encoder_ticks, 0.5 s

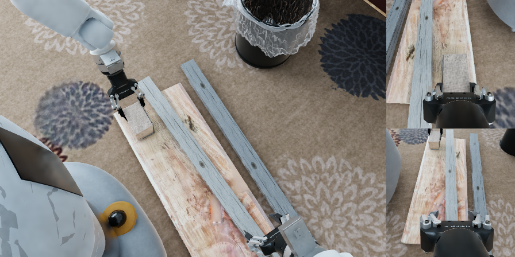R joints 35 47 -126 91 56 12 -14, 358 -210 179, 6 49 -87, 99 -11 0, 74. L joints -1 -35 93 -68 -26 -22 28, 315 278 52, -8 -49 -87, -99 16 0, 59. Camera 156 -204 1128, 23 29 -93, 78 -63 0
2446,2582,618,3085,2688,2184,1885,74,2041,1653,3107,1279,1756,1800,2369,59

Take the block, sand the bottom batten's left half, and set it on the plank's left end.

2446,2582,618,3085,2688,2184,1885,75,2041,1653,3107,1279,1756,1799,2369,82
